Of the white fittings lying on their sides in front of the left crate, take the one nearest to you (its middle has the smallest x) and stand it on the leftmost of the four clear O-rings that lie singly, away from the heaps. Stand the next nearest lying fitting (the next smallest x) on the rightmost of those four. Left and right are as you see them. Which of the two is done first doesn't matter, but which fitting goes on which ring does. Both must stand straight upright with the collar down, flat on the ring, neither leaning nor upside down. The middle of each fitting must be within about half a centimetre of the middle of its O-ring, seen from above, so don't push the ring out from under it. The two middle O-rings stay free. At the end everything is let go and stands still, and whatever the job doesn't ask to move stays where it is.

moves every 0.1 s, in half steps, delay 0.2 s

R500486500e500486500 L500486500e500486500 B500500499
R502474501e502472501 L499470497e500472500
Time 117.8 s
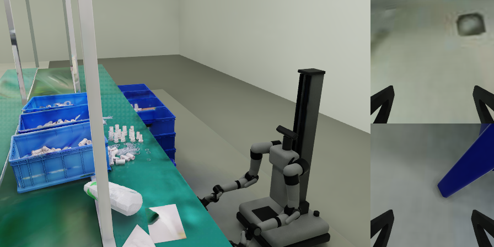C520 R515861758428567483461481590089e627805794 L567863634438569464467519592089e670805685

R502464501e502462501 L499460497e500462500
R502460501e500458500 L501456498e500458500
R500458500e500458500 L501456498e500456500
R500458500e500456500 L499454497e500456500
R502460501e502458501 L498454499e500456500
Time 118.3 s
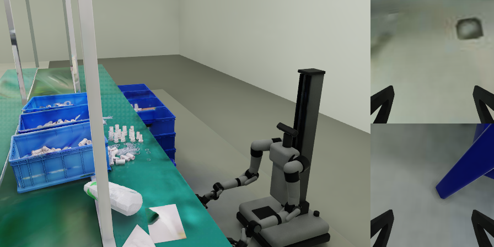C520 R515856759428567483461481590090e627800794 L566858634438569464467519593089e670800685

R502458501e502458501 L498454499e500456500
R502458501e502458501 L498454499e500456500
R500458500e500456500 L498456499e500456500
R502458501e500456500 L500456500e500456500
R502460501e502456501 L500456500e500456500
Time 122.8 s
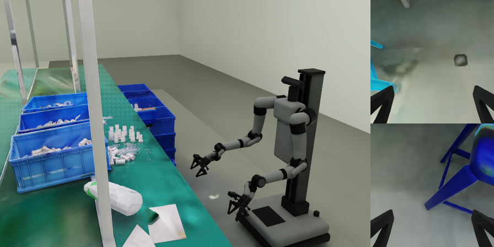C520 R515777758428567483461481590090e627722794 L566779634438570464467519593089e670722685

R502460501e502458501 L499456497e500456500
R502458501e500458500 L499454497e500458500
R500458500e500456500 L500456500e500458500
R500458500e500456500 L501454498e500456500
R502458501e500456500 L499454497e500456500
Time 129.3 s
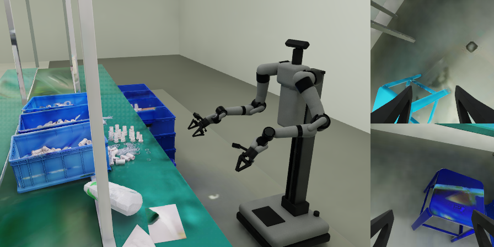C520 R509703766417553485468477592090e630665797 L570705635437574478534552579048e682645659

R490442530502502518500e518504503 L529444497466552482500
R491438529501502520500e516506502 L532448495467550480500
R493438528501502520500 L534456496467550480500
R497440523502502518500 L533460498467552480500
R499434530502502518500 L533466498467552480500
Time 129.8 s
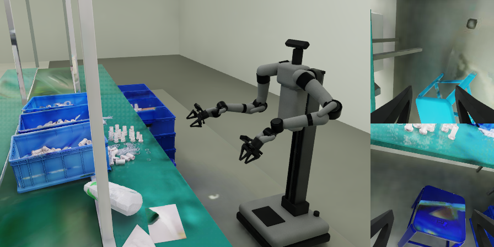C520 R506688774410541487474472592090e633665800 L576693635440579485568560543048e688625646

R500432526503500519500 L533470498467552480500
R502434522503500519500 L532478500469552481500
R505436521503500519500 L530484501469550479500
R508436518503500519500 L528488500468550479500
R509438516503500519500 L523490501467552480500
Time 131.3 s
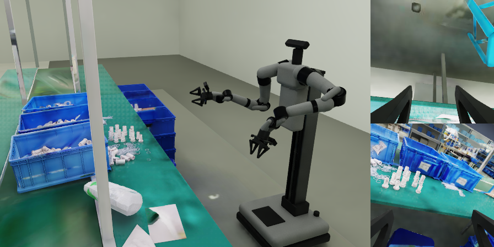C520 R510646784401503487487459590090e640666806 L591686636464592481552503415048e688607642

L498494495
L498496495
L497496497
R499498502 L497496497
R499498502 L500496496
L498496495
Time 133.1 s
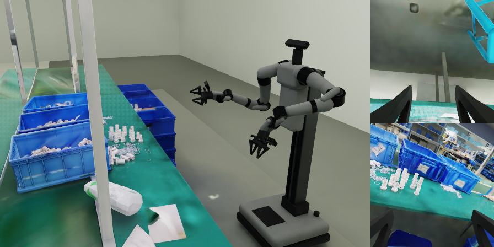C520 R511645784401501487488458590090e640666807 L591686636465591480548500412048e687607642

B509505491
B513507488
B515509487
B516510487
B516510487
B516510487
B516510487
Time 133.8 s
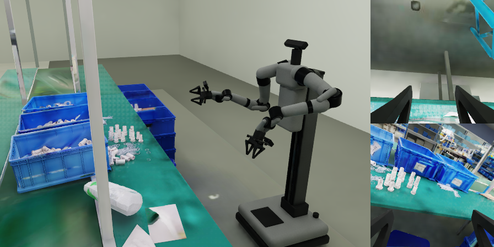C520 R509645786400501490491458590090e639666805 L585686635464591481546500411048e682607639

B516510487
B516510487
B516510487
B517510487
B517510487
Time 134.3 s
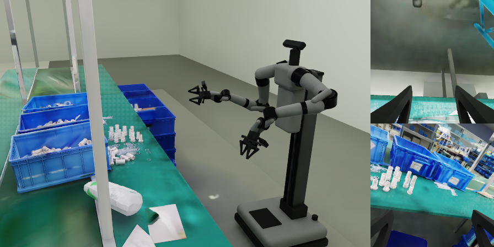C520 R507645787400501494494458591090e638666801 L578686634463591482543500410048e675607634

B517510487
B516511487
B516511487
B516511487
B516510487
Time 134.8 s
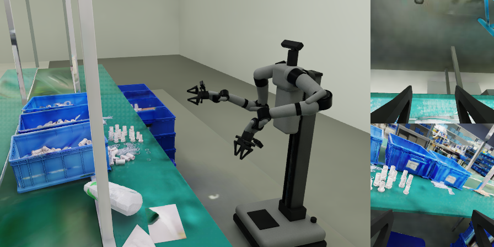C520 R504645788400501498497458591090e635666798 L569686632463591484539500408048e666607629

B516510487
B516510487
B516510487
B516510487
B516510487
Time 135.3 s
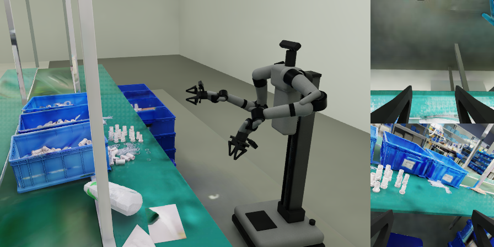C520 R502645790400501501501458591090e633666794 L561686631462591485536500407048e658607625

B516510487
B516510487
B516510487
B516510487
B516510487
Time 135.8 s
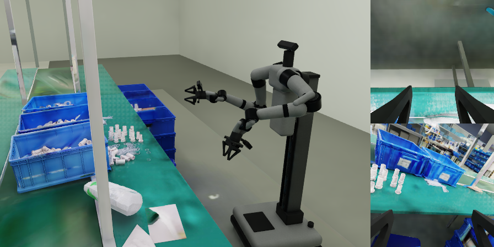C520 R500645791400501504504458591090e631666791 L554686631462591486533500406048e650607621

B516511487
B516511487
B516511487
B516510487
B516510487
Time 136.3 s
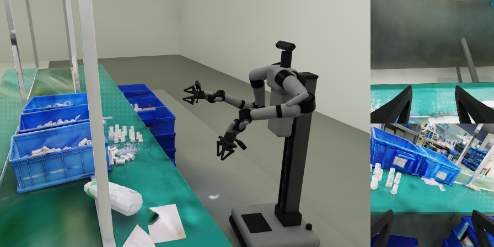C520 R497645792400501508507458590090e629666788 L545686630461591488529500404048e641607617

B516510487
B516510487
B516510487
B516510487
B516510487
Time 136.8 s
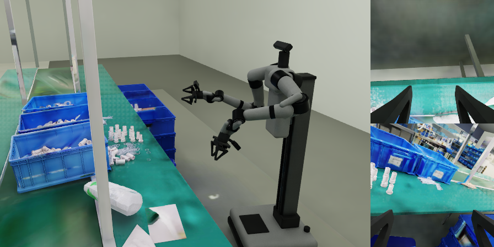C520 R495645794401501512510458590090e626666785 L537686631461591489526500403048e633607613

B516510487
B516510487
B516510487
B516511487
B516511487
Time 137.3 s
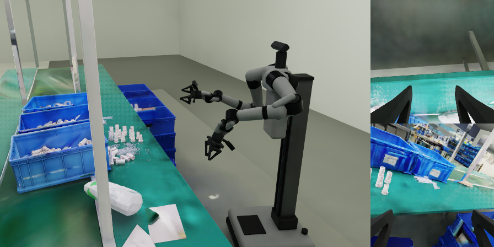C520 R493645796401501515514458590090e624666782 L529686631460591491522500403048e624607610

B516511486
B516510487
B516510487
B516510487
B516510487
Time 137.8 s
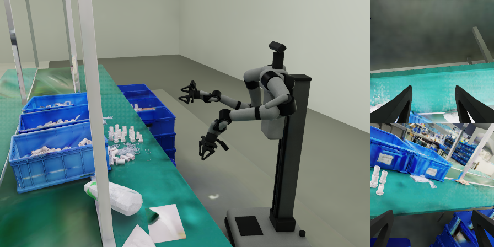C520 R491645797402501519516458589090e621666779 L522686631460591492519500402048e616607608

B516510486
B516510487
B516510487
B516510487
B516510487
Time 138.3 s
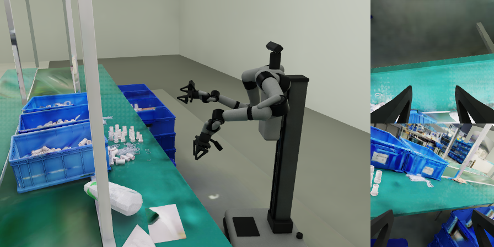C520 R489645799403501522520458589090e618666776 L513686632460591493515500401048e606607605

B516510487
B516511487
B516511487
B516511487
B516510487
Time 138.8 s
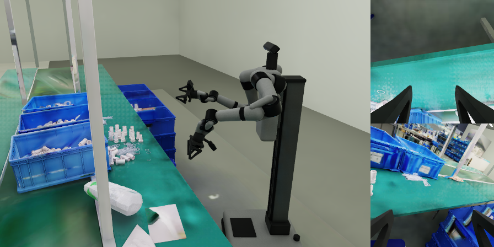C520 R487645801403501525523458588090e616666774 L506686633460591495512500401048e598607603

B516510487
B516510487
B516510487
B516510487
B516510487
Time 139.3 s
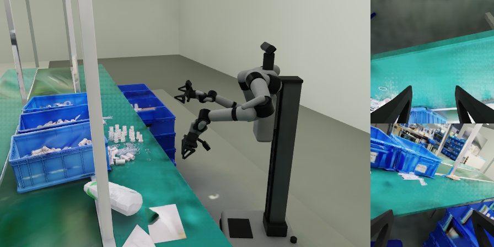C520 R485645803404501529526458587090e613666771 L498686635459591496509500400048e589607601

B516510487
B516510487
B515510486
B515511487
B515511487
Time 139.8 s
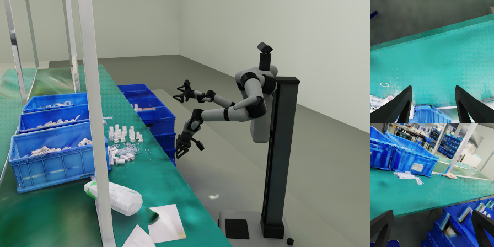C520 R483645805405501532529458586090e610666769 L490686636459591498505500400048e580607600

B516511487
B516510487
B516510486
B516510487
B516510487
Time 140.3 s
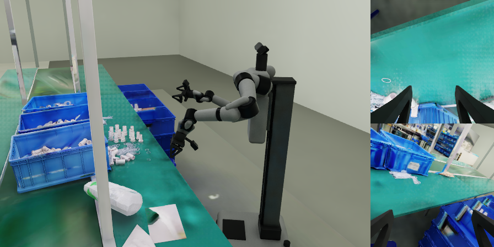C520 R482645807407501536532458585090e606666766 L482686639459591499501500400048e570607598

B516510487
B516510487
B516510487
B515510487
B515510487
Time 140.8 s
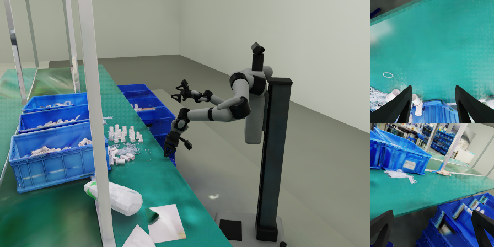C520 R480645810408501539535458584090e603666764 L474686641459591501498500400048e561607598

B515510487
B516510486
B516510487
B516510487
B516510487
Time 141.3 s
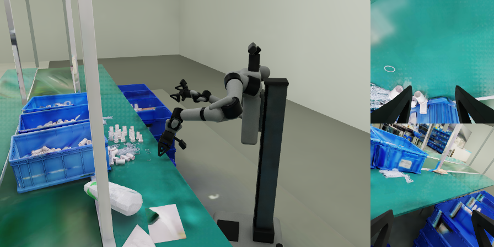C520 R478645812409501543538458582090e600666762 L467686644459591502494500400048e552607597

B516510487
B516510486
B516510487
B516509487
B516509487
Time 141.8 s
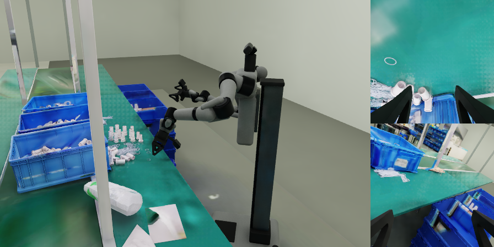C520 R477645814411501546541458581090e597666759 L459686646459591504490500400048e543607597

B517509487
B517509487
B517509487
B517509487
B517509487
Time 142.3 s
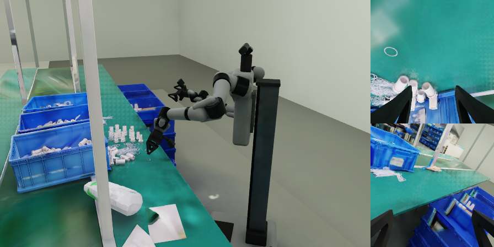C520 R476645816413501549544458579090e593666757 L452686649460591505487500401048e533607597

B517508487
B517508487
B517508487
B516509486
B516509487
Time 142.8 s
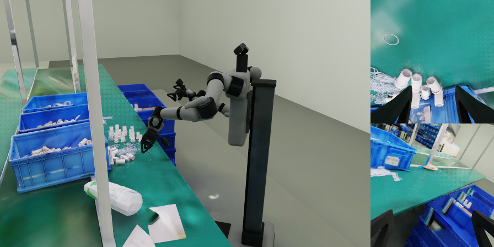C520 R474645819415501552547458578090e590666756 L444686652460591506483500401048e524607597

B516509487
B517509487
B517509487
B517509486
B517508486
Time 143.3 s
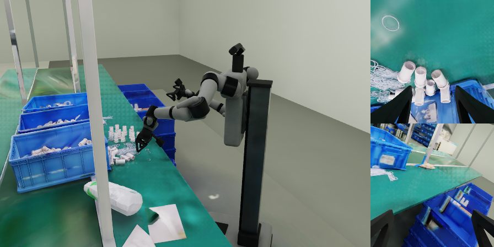C520 R473645821416501555550458576090e586666754 L437686656460591508480500402048e515607598

B517508487
B517508487
B517509487
B517509487
B517509487
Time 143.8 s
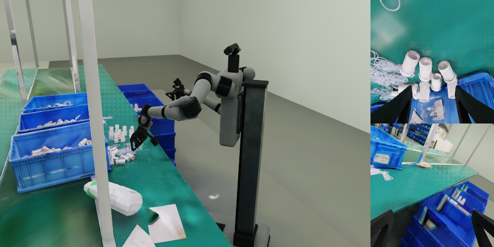C520 R472645824418501558552458574090e582666753 L430686660460591509476500403048e506607599

B517509487
B512506491
B508504495
hold
hold
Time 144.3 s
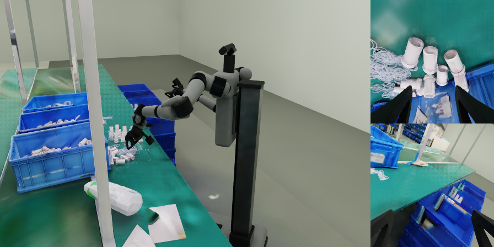C520 R471645826420501560555458572090e579666752 L424686664461591511473500404048e498607601

hold
hold
hold
L493506505500500500482
L486512508499500498482
L481526512499502498492
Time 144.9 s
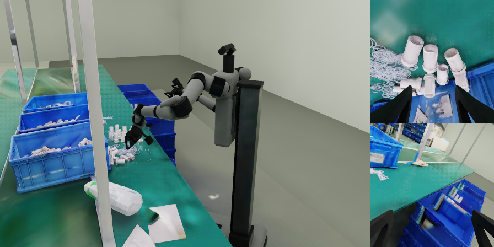C520 R470645826420501561555458572090e579666751 L423686664461591511473500404048e497607601

L478532514
L487524510
L495522509
L495524504
L497526503
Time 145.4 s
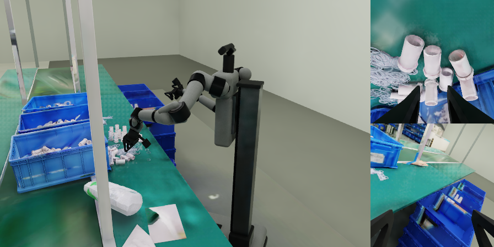C520 R470645826420501561555458572090e579666751 L419692666461591510472499404030e494615605

L500522504
L501518502
L500518500
L503520501
L503520501
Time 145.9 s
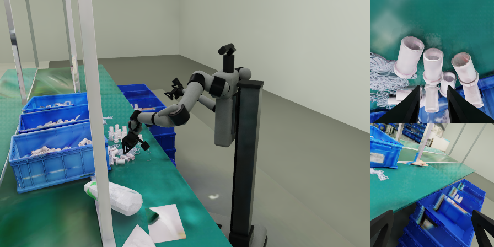C520 R470645826420501561555458572090e579666751 L417695667460591511472499404030e494619607

L503516501
L504512500
L507508501
L506506499
L506506499
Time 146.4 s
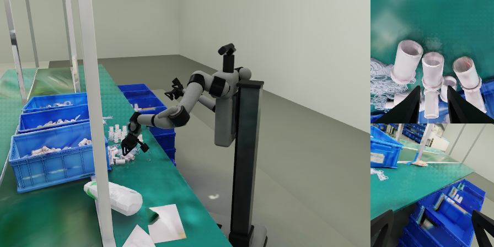C520 R470645826420501561555458572090e579666751 L416698667460591511472499404030e494621608

L504506500
L504506500
L504504498
L504504498
L504504498
L506512498
L509522496
L507524497
L504522500
L498516501
L497516503
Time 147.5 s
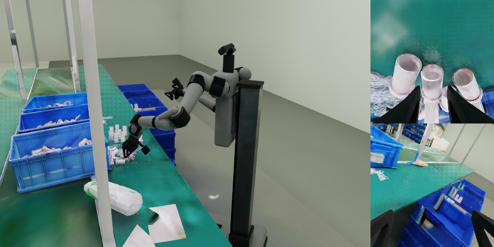C520 R470645826420501561555458572090e579666751 L418701666461592510471499404030e494622608

L501514502
L501514502
L500516500
L500512500
L503508501
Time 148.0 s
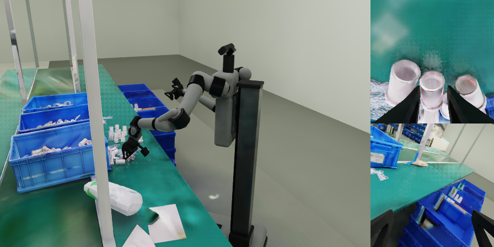C520 R470645826420501561555458572090e579666751 L417704666461592510471499404030e494624610

L503504501
L503504501
L503504503
L503504503
L503504501
L503504501
L503504501
L503504501
L503504501500502500470
L503502503500502500470
L503500501500500500479
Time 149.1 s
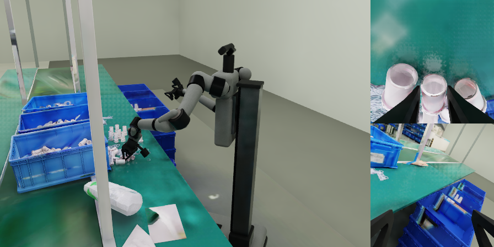C520 R470645826420501561555458572090e579666751 L417705666461592510471499404026e494625610

L503500501500500500479
L502502499500500500479
L502486499
L503470501
L502458506508492492490
L496452502512484486490
L492450506520472476490
